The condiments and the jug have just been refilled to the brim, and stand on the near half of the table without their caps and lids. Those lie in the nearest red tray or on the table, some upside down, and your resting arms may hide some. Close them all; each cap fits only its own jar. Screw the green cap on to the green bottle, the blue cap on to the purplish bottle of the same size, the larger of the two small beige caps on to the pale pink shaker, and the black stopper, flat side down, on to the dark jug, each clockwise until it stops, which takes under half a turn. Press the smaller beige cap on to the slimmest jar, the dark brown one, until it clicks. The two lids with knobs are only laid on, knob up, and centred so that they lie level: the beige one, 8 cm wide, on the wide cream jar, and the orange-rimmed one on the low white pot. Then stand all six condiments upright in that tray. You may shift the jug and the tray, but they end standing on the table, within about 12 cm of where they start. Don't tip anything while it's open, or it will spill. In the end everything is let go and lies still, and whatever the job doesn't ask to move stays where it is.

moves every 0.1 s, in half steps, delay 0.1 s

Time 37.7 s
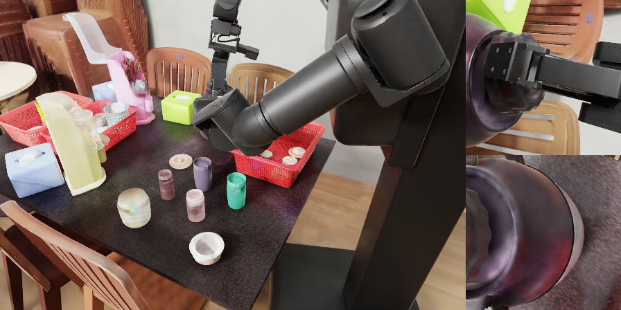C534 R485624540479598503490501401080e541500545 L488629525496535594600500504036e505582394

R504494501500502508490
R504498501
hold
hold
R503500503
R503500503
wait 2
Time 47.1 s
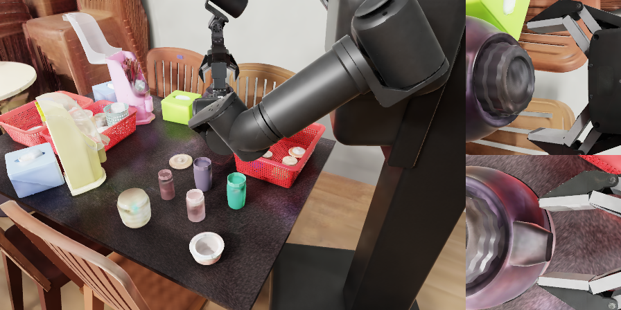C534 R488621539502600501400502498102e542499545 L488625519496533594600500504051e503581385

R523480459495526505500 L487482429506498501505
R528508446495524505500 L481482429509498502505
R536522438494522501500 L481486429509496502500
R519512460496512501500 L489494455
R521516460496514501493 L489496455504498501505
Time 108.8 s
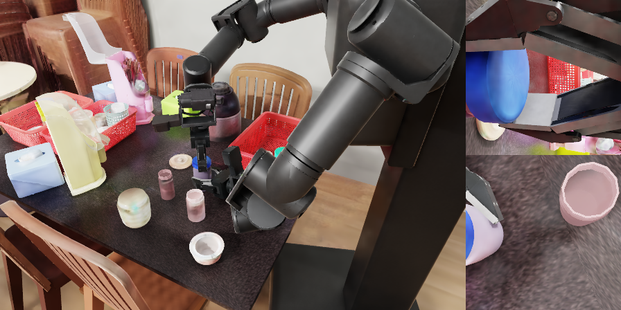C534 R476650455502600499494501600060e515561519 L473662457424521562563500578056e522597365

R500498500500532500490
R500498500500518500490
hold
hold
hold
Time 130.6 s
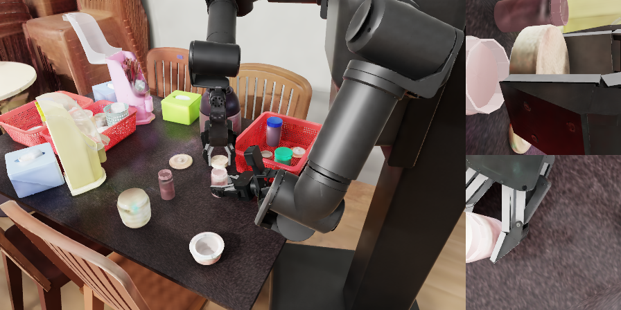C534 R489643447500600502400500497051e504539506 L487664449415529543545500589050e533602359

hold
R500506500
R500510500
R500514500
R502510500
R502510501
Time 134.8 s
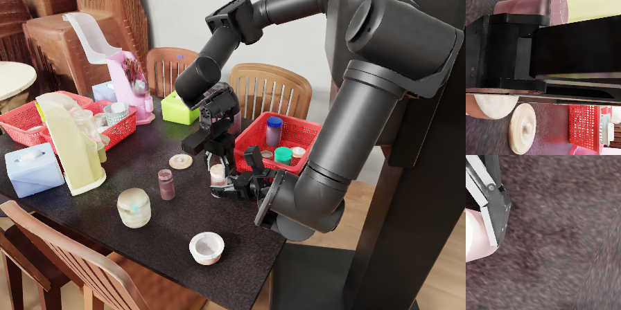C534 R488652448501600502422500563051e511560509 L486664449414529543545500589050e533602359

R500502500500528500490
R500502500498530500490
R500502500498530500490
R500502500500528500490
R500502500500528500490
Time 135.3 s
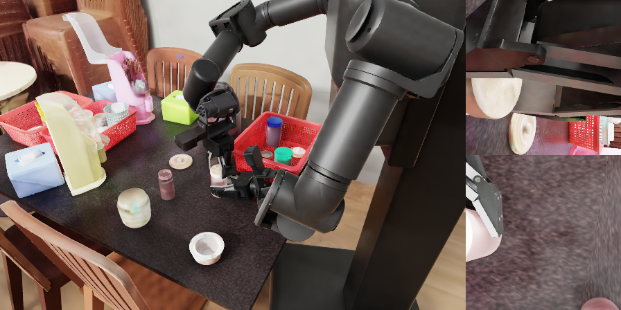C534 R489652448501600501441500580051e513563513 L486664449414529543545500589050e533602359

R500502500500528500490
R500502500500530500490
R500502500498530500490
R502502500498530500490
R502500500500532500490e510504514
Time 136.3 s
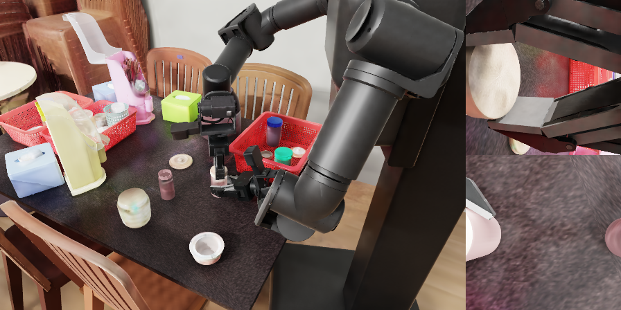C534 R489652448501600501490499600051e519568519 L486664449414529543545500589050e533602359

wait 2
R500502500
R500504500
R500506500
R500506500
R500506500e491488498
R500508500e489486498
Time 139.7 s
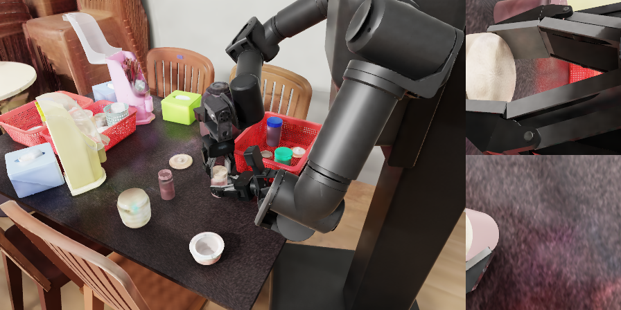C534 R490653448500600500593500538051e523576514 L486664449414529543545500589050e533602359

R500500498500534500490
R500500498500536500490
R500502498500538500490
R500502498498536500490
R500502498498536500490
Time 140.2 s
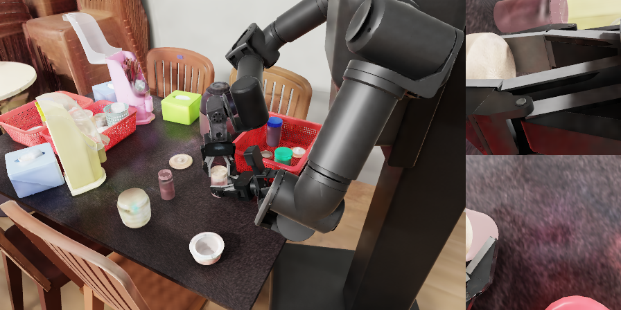C534 R490653448499600500600501509051e522579509 L486664449415529543545500589050e533602359

R500500500500500500490
R500500500500500500490
R501498504500506500490
hold
hold
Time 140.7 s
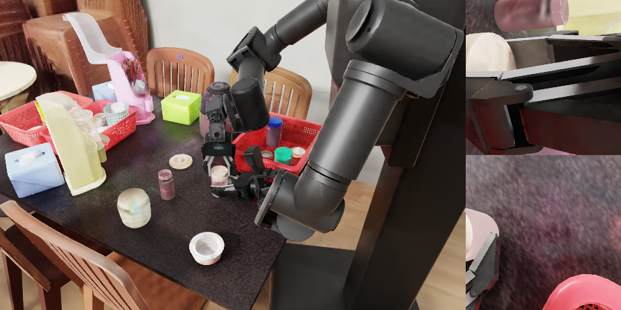C534 R490653448499600500600501500051e523581507 L487664449415529543545500589049e533602359

R498498500500502500526
R498498500500502500526
R500498498500484500519
R500500498500468500505
R499500504500462500500
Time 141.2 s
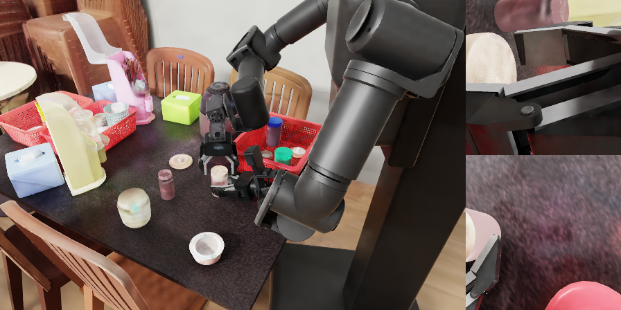C534 R490653447499600499599501511075e523579509 L487664449415529543545500589049e533602359

R501500504502462500500
R501500504502462500500
R500500502500462500500
R499500504500464500500
R499500502502464500500e483466516
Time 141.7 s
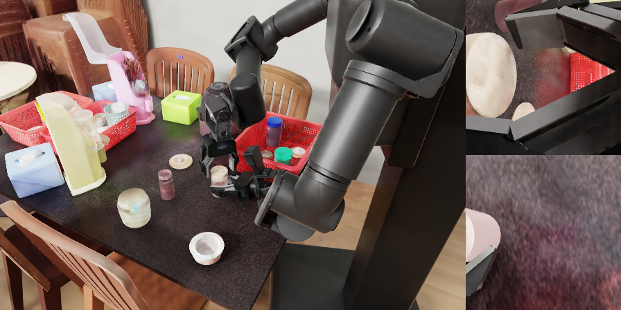C534 R490653448500600499590500544075e521574515 L487664449415529543545500589049e533602359

R499500502502462500500e483464514
R495498505500462502500
R498500507500480502463
R497500505502494501463
R500500498500498500474
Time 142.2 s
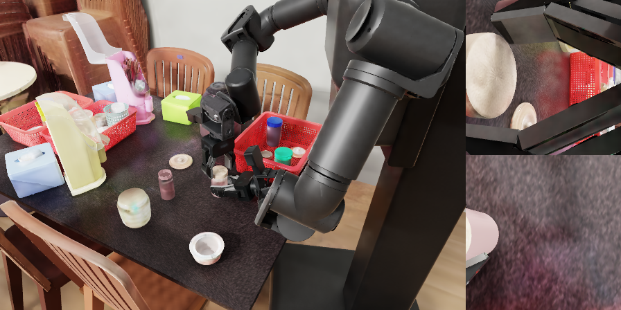C534 R490653448500600500578500563058e519568518 L487664449415529543545500589049e533602359

R501502498500498500487
R502502500500500500487
R502500500500500500488
R500500500
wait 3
R500502500500508500490
R500502500500516500490
R502500500500520500490
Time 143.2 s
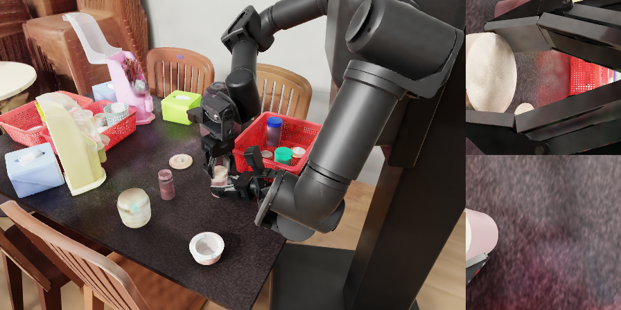C534 R489653448500600500579500561052e519569518 L487664449415529543545500589049e533602359

R500500500500500500490
R500500500500500500490
hold
hold
hold
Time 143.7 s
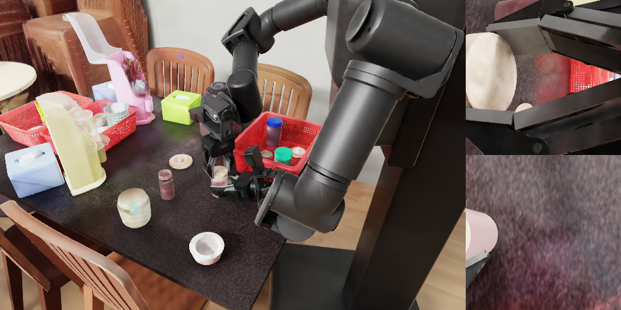C534 R490653448499600500582501557051e519570517 L486664449415529543545500589049e533602359

hold
L500500500500500500531
L502500500500500500531
L522492490502500500524
L545484481502500500507
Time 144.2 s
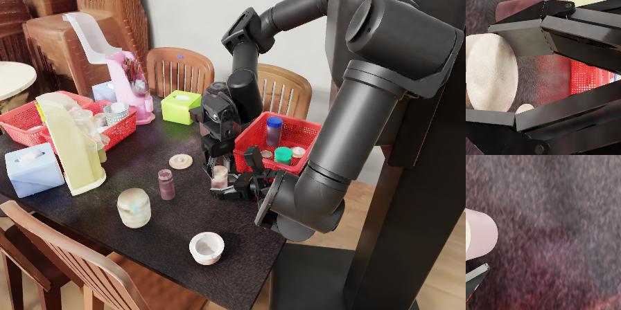C534 R490653448499600500582500557051e519569517 L488664448414529542545500590078e533601357

R500478500 L552484469499502496500
R500458500 L547482464497502495500
R493440498499498502490 L522486454492500483500
R494436499499494502490 L502488450487502470500
R498430500499484502490 L485484454488502474506
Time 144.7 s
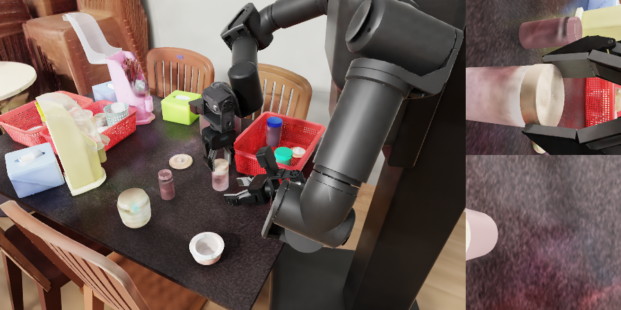C534 R490643448500600500581500558051e518564519 L496662437420544540545501589079e532596346

R500424502500476500490e481438523 L483482463491502480506
R501424504500474500490e483432523 L486486466491502480500
R518438516499472504490 L485486463491502480500
R542456527499472502490 L482486461490500478500
R548468529500474500490 L481486464491500482500
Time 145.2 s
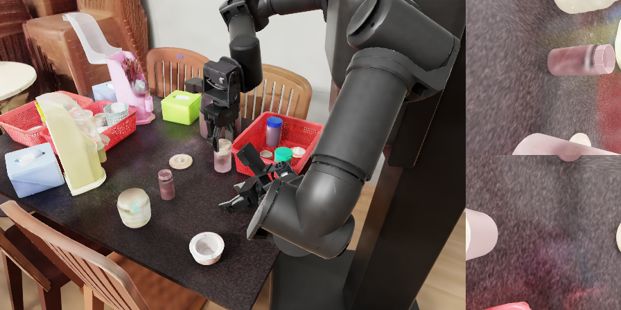C534 R496628451501600499566500575051e517552527 L494662426432565535546500589085e526585333

R548472529500474502490 L480482470492502483505
R557478531500474502490e518456541 L484486467491502482505
R562480534500474500490e520452540 L480484468492500483500
R539484524502484500490 L483488480494500491500
R539486524500484500490 L483488481495500489500
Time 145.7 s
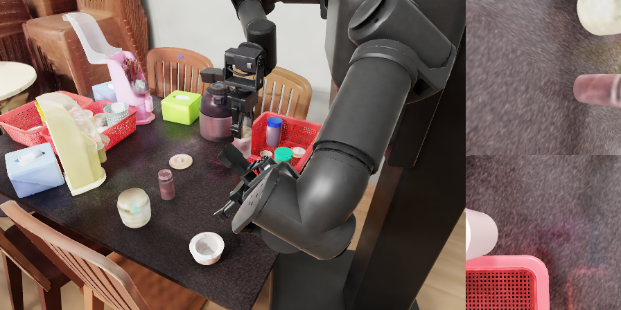C534 R508623459501600500549500587051e522544537 L491660417443577529547501589089e522576326

R552482528500476500490 L487490470491500482500
R562480534500474500490 L477484464490500484500
R538486522500484502490e518462522 L481486482496502491500
R541486523500484500490e519458520 L483488480495502489506
R551480531500478500490 L487490470492500483506
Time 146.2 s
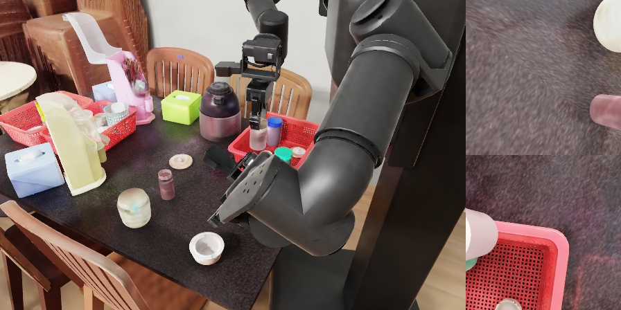C534 R521619465501600500532500595051e529538544 L490660410458588523548500588091e520570323

R560478535500476500490 L477486464490500484500
R539486524500484500490 L483488480495500489500
R541488523500482500490 L478488477493500489500
R552486528500476502490e546470528 L484492467489500482500
R561486532500474500490e557468529 L475488463490500484500
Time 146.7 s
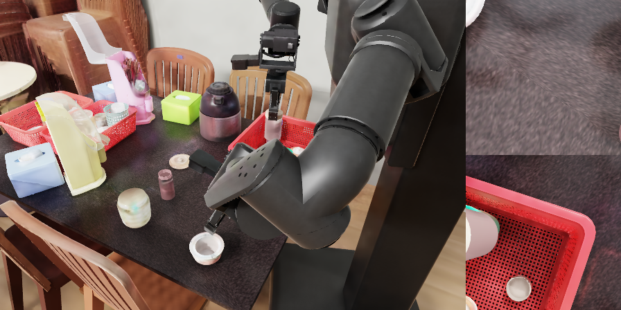C534 R534615472501600500513500599051e540533552 L488659401473595515548500588095e517563322

R559498533500470500490 L473486455488500478505
R559510533500466500490 L475486446485500473505e469464508
R540510521500478498490 L471488466490500486500
R530526515500478498490 L475490467490502486500
R526540514498470500490 L486492460488502476500
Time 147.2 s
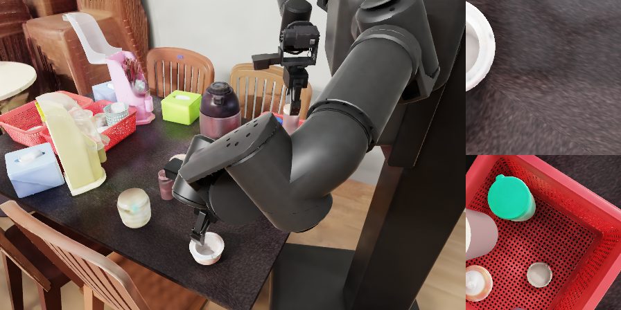C534 R545617478500600500487500599051e551531557 L486657390494600505549499587100e512558323

R528536514499478496490 L475490467490500484500
R515532509501486498490 L483494488
R507534504500488500490 L494498499
R509532502500488498490
R507526502501490498490e475504490
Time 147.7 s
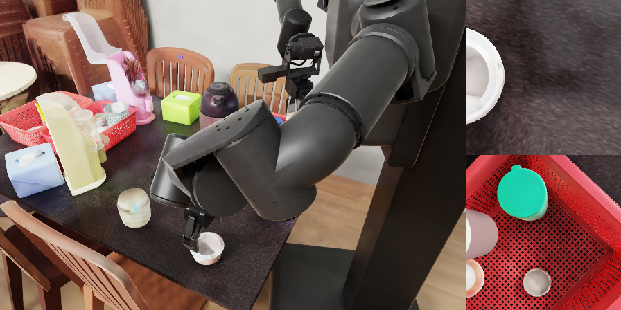C534 R549626480501600499472501596051e550533557 L483656386501600500548499587100e509556325

R504520501500490500490
R504516501500492500490
R504514501500494498490
R502512501500494498490
R502512501
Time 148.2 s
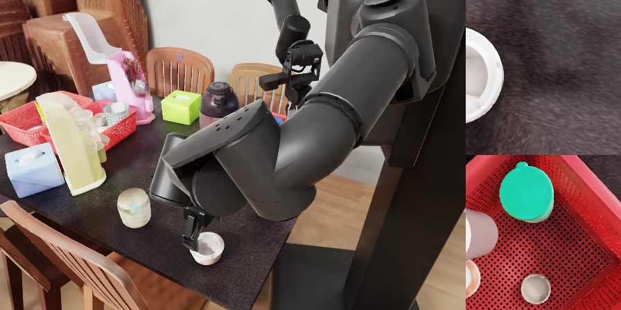C534 R549630481501600500466501594051e546534555 L482656386501600501549499587100e509556325

R502512501500494500490
R502510500
R502506500
hold
hold
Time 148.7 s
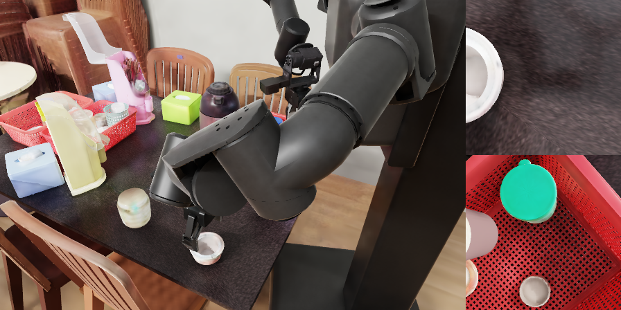C534 R549632481501600500464501593051e544535554 L482656386501600501549499587100e508556325

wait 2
R498522500 L502524500
R498544500 L501548498
R502554501 L507552494
R502552501 L507542496
R502544500 L504532499
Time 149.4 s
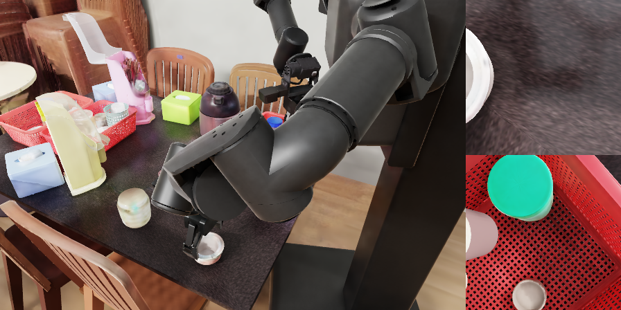C534 R549642481501600499464501593051e541539552 L482664386500600501549499587100e508559327

R500528500 L503522497
R502522500 L503512497500498500472
R498522499 L503506497500498500472
R500520500 L503502497500500500480
R500516500 L503502497500500500488
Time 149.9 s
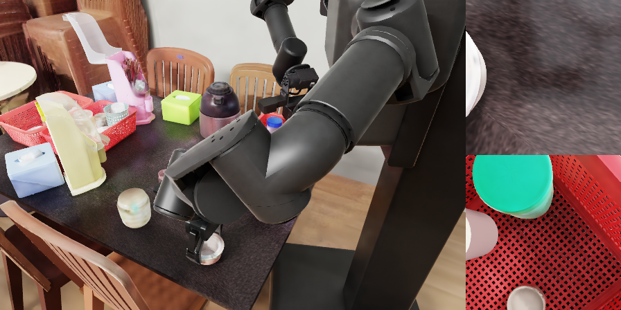C534 R549648481501600500464501593051e538544550 L482667386500600501548499588085e508561328

R500510500 L503502497500500500488
R500508498 L502502500500500500488
R498510499
R500512498
R500512500
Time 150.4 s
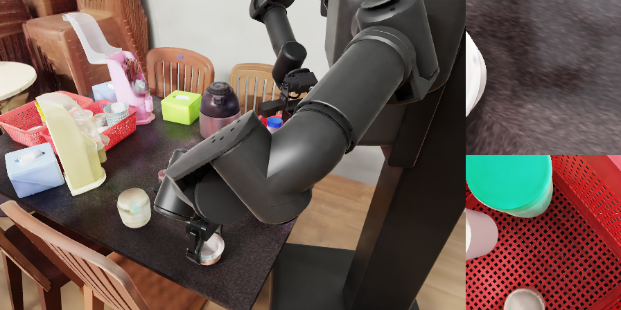C534 R549651481501600500464501593051e537545549 L482667386500600501548499588085e508561328

R500506498
R500502498500500500514
R498502499500500500512
R498502500500500500509
hold
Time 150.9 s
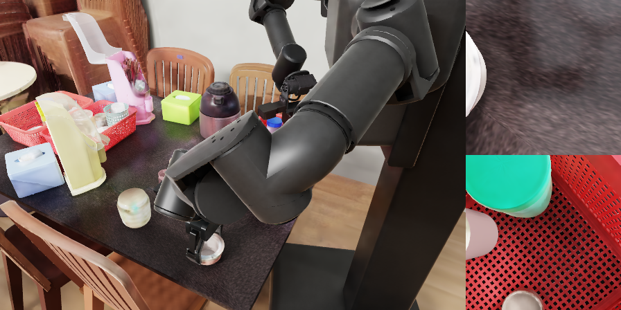C534 R548652481501600500463501593062e537545549 L482667386500600501548499588085e508560328

hold
hold
R493482506 L507480511
R484466512 L512460522500498500490
R464474523 L512468549500496502490
R453490534 L512486565500494502490
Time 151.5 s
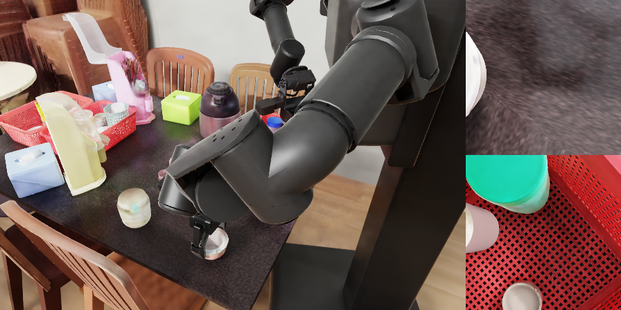C534 R546648483502600499463502593062e539542551 L485662390500600500546500589085e508561329

R446496540 L524498572502494500490
R448504539 L525500570
R448514539 L525500570502496500490
R450518539 L526500574502494500490
R467510526 L515498546
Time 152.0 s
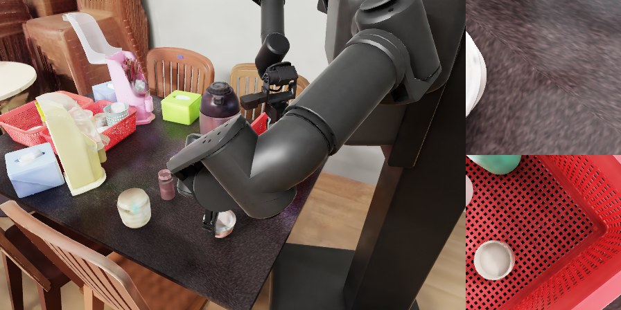C534 R535649491502600499463502593062e540536552 L490663406500600500542499591085e505566335

R481526515 L515498546500498500490
R486548510 L516500558500494502490
R486560512 L527500576502494501490
R494538508 L517500543
R499512504 L515498546502498500490
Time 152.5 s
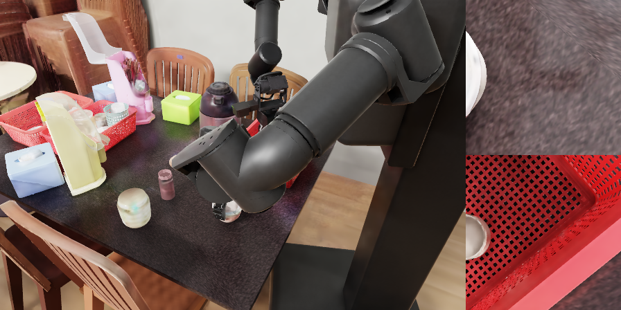C534 R530659495501600499464501593062e537538550 L496663419500600501538500593085e503572344

L515498554500494500490
L522498565
L515500544500496500490e488504536
L510500535e489500530
L505500530500498502490
